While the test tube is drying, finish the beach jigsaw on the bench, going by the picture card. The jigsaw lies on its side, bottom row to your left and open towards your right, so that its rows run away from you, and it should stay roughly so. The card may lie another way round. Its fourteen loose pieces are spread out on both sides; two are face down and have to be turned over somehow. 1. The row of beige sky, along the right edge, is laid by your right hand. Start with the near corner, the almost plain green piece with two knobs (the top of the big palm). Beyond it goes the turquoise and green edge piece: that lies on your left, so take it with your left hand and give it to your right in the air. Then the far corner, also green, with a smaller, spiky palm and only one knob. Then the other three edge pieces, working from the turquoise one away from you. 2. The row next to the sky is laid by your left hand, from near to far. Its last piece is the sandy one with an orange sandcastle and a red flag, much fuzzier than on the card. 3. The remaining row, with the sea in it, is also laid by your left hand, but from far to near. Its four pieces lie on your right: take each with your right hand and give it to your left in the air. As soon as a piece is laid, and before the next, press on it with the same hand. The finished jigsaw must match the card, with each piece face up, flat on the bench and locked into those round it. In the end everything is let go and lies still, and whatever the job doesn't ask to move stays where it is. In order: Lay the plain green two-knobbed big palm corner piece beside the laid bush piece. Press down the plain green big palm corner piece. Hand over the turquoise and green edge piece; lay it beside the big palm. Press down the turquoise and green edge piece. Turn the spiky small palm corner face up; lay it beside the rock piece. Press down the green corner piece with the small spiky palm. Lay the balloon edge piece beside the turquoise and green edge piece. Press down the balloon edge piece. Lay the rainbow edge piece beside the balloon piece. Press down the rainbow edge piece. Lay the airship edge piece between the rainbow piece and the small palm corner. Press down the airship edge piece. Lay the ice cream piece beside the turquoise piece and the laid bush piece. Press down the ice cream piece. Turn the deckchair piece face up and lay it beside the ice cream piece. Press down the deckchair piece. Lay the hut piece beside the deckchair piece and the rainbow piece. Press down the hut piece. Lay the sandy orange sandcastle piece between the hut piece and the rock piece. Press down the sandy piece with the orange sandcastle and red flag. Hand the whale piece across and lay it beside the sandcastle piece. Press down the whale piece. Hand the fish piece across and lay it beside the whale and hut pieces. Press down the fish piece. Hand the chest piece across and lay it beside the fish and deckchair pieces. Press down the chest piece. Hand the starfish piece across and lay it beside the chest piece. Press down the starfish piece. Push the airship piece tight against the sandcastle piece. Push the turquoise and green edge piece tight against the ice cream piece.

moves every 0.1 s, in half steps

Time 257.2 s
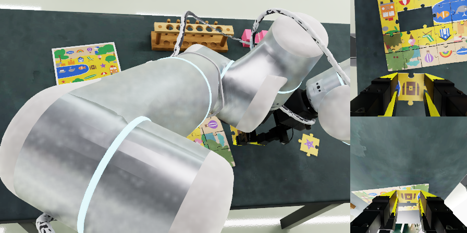C560 R576698354449586495509499400050e658563284 L569700354499600500491500600050e498568275

L500498500500500500494
L500498500500500500494
L502498499500500500494
L500498500500500500504
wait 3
R500500500500500500516
R500500500500500500516
R500500500500500500510
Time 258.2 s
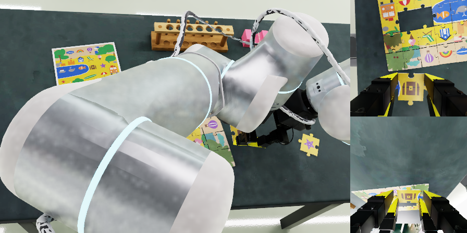C560 R576698354449586495509499400063e658563284 L569700354499600500491500600050e498568275

hold
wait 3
R515496500
R528494502 L500500500500502500500
R564494506503486495500 L490502501500524500500
R591496507504472493500 L480502502500542500500
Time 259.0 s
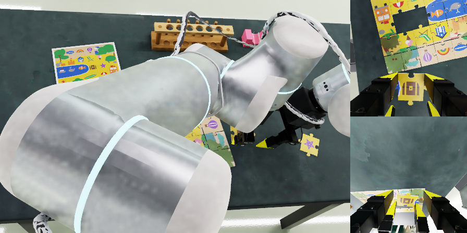C560 R584698354452587491518500402064e662563283 L568699354498600501504499600050e496568276

R618502518505448490500 L465504502498564499500
R634510524505426488500 L453504503498584499500
R639518533500420494500 L448504507497588497500
R637526534496416499500 L446502507497590497500
R622540534492424502500 L446502507495590497500
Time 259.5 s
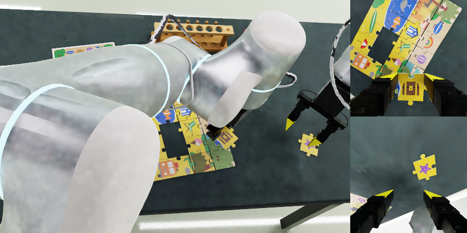C560 R616701356474589463581500441064e670570288 L557701354498600501578501563050e482568281

R606552530491434505500 L447502505495588497500
R568546518492458502500 L448502507497588497500
R537536512494480500500 L446504507497590497500
R513518502496490501500 L448504507497590497500
R503508503 L448504507497590497500
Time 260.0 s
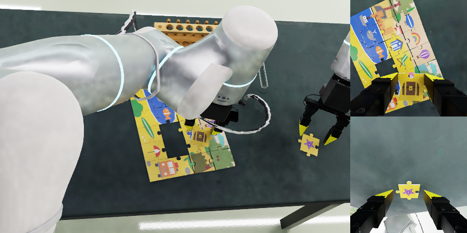C560 R629709359484587453594500467064e668578297 L544701355499600501597501477050e466571285

L447506505498590499500
L447508505498590499500
L447520503497590497500
L447530505497588497500
L452534501498568499500
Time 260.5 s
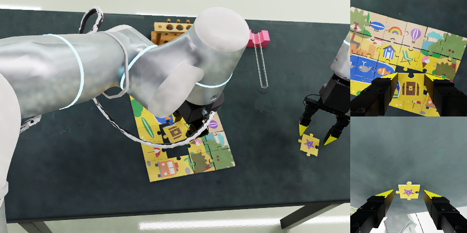C560 R629709359484587453594500467064e668578297 L532705357499600500544501410050e453575288

L463532500498552499500
L479520500498530499500
L491512498499508498500
L498504499
hold
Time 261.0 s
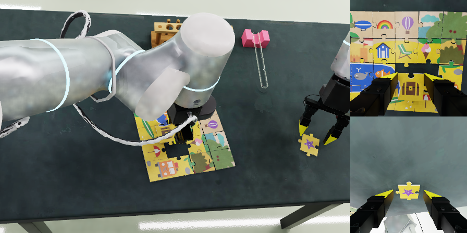C560 R629709359484587453594500467064e668578297 L529709357500600500526500404050e449578289

hold
hold
L504506507
L508508512
L514514519
L518520518
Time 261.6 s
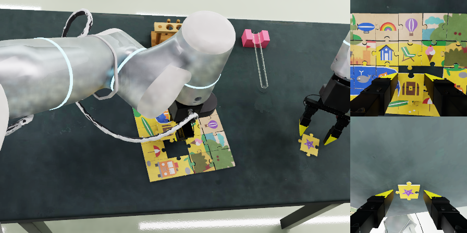C560 R629709359484587453594500467064e668578297 L530710360500600501526501404050e450579291

L515520510
L509518502
L504512499
L502506499
hold
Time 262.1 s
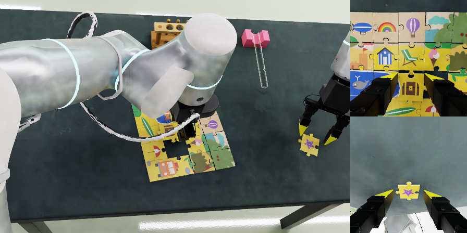C560 R629709359484587453594500467064e668578297 L531712360500600500526500403050e452581292

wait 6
L502500499500502500500
hold
hold
hold
hold
L500500500500500500514
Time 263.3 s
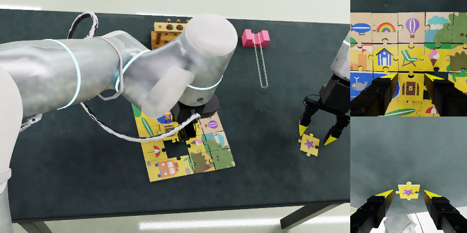C560 R629709359484587453594500467064e668578297 L531712360500600500526500403052e452581293

hold
L500500500500500500496
L500500500500500500488
L500500500500500500493
hold
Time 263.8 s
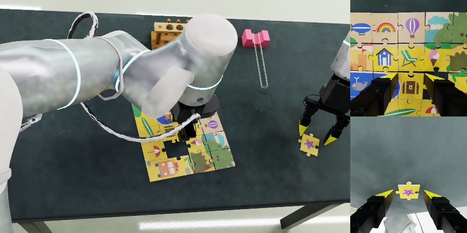C560 R629709359484587453594500467064e668578297 L531712360500600500526500403051e452581293

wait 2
L500496500500500500506
L500490500500500500506
L500492500
L501494502
L501494502
L502494501
L502494501
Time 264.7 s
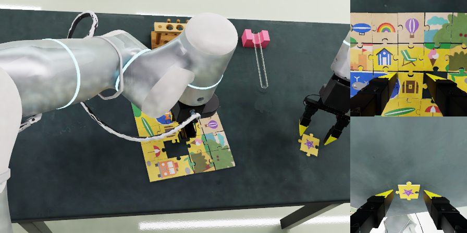C560 R629709359484587453594500467064e668578297 L531712360500600500525500403056e452581292

L501496502
hold
hold
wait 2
L496500501500500500460
L492500502500500500460
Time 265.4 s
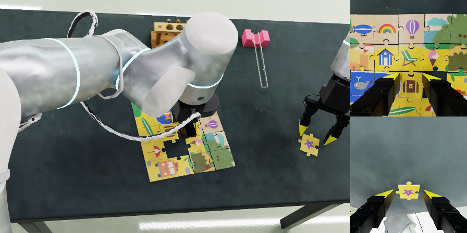C560 R629709359484587453594500467064e668578297 L531711361500600500525500403033e452581292

L486500502498500501473
L480502504498500501493
L484506502
L487510499
L491512496
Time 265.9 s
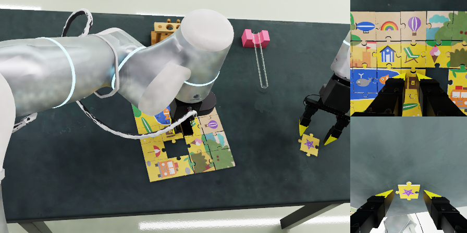C560 R629709359484587453594500467064e668578297 L529711361500600500525500403017e450581292

L492514494
L493514496
L493514496
L494514495
L494514493
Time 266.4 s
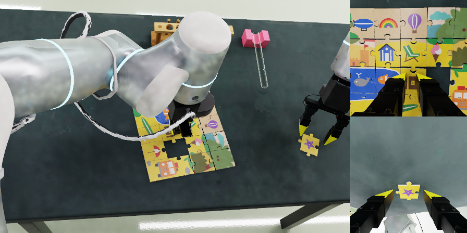C560 R629709359484587453594500467064e668578297 L529712361500600500525500403017e450581292

L494512493
L494512493
L494512493
L494512493
L494510495
L494510495
L494510493
L494510493
L494510495
L494510495
L495506497
L496502499
L495504497
L497504497
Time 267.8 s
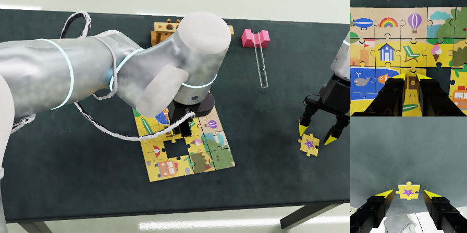C560 R629709359484587453594500467064e668578297 L529712361500600500525500403017e450581292

L500496500
L502488506
L502488506500500500539
L504488505502500499539
L503492503501500498525
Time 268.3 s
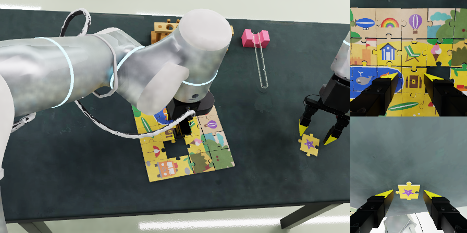C560 R629709359484587453594500467064e668578297 L528711361500600499525499403052e450581292

L502494501501500498506
L502496501
hold
hold
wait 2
L498500499500500500461
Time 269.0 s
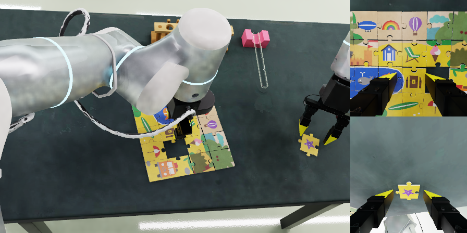C560 R629709359484587453594500467064e668578297 L529711361500600500525500403048e450580292

L494502495500500500461
L491504492501500502475
L489506491501500502494
L491508490
L491508492
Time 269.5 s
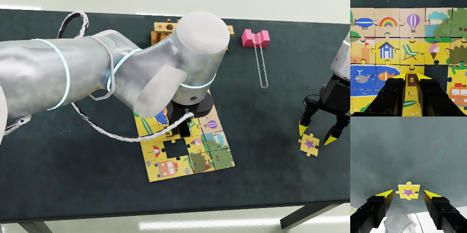C560 R629709359484587453594500467064e668578297 L528711360500600500525500403017e449580291

L492510494
L493512496
L495510497
L495510497
L497508497
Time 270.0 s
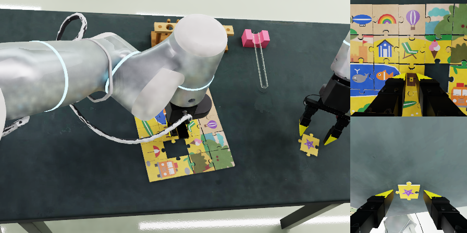C560 R629709359484587453594500467064e668578297 L527712360501600500525500403017e448580291

L497508497
L497508497
L497506497
L497506497
L497506497
L497506497
L497506497
L497506497
L497506497
R502506499500500500490 L498498501
R502512499500500500490 L502492506
R502512499500500500494 L502490508
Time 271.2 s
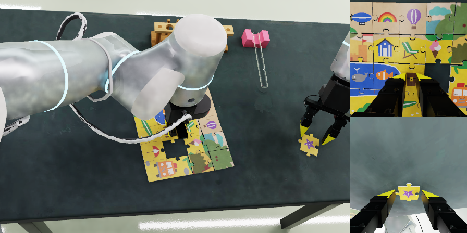C560 R629710359484587453594500467055e668579297 L526713360500600500526500403017e449580291

R501508498 L506484505
R502506499 L507480502
R502506499 L507476504
R501506498 L506476505
R501504498 L506476505
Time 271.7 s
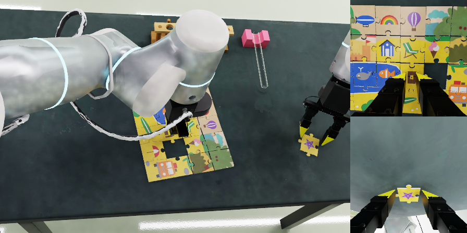C560 R629711359484587453594500467055e668579298 L526710360499600499526500403017e449579290

R502504499 L506480505
L506482505
L507482502
L507482502
R500502500 L507480502
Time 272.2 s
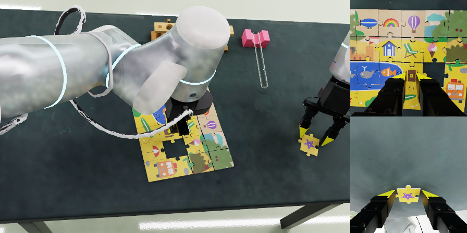C560 R629711359484587453594500467055e668579298 L526708360499600500526500403017e448578290

L505480503
L506480505
L506482505
L507482504
L507482502
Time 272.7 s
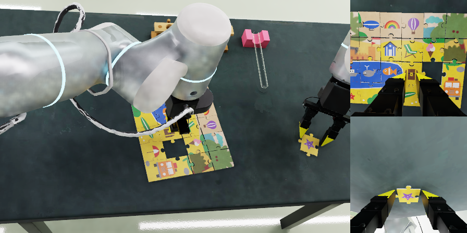C560 R629712359484587453594500467055e668579298 L526706360499600499526500403017e448577289

L506480505
R500502500 L506480505
L506484505
L507486502
L505488503
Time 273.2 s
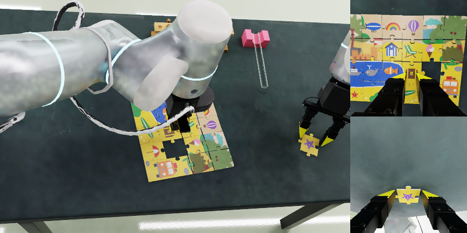C560 R629712359484587453594500467055e668579298 L526705360499600500526500403017e448577288

L505490503
L505490503
L507492502
L505492503
L502496501
hold
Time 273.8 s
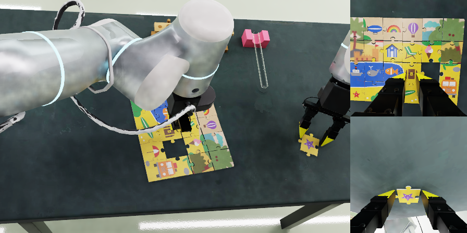C560 R629712359484587453594500467055e668579298 L527704360500600500525500403017e448576288

hold
hold
R500500500500500500488
R500500500500500500488
R500500500500500500493
R500500500500500500494
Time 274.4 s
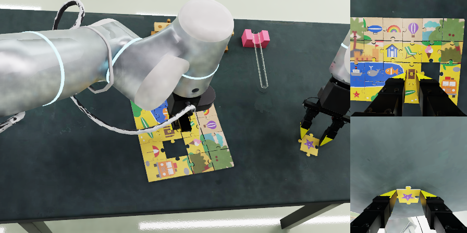C560 R629712359484587453594500467049e668579298 L527704360500600500525500403017e448576288

R500500500500500500494
R500500500500500500494
R500500500500500500504
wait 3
R499492504 L506498500500486500500
R498484509 L512496499500472500500
R498472509 L522492498500444500500
R498464507 L532492495498422501500
R480464504506514498500 L538490495501414502500
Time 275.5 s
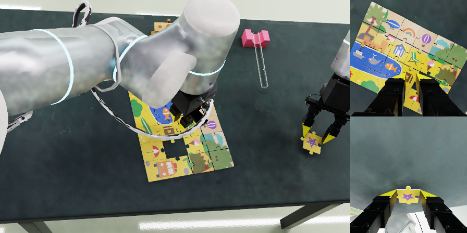C560 R629708360484587453594499465049e668577296 L532701360501600499570499429017e452574287

R465470500509528495500 L543488496501410504500
R431466484510552493500 L544488494501410502540
R406462477514576490500 L544488494501410502540
R391464467512584497500 L540492493499410504536
R382470457509588502500 L540492493499410504516
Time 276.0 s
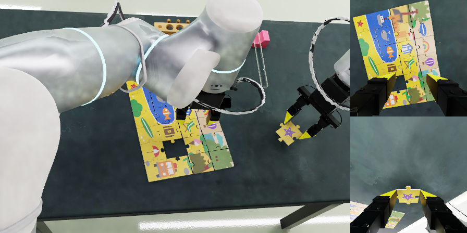C560 R608701360467592480551500414049e670567285 L542698359501600499599499512062e464570284

R383480455502588508500 L542490494501410504506
R382486451500586515500 L541490492501410504500
R390492459496570516500 L541490492501410504500
R392498458494552514500 L541490492501410504500
R413498479496528507500 L543492492501416504500
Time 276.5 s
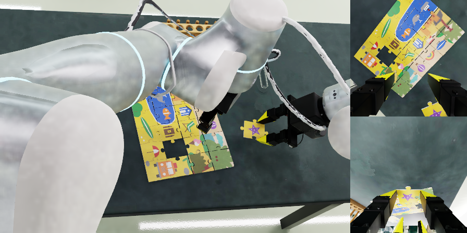C560 R583698355451587508484500401049e660560280 L553694358502600499551500586065e477566280

R431502484498504501500 L545494491501422504500
R464500498 L551500489501448504500
R485498498 L557506488501472504500
R496498499 L556510486501488502500
R496496501 L551514488
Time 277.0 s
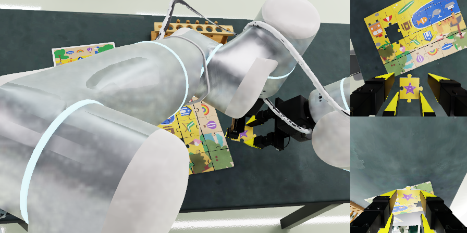C560 R577698353451587508483499401049e654560281 L565693356501600500517500599065e489566276

R496498501 L533512491
R496498501 L519508493
L507506496
L503504497
L501504498
L501504498
L501504498
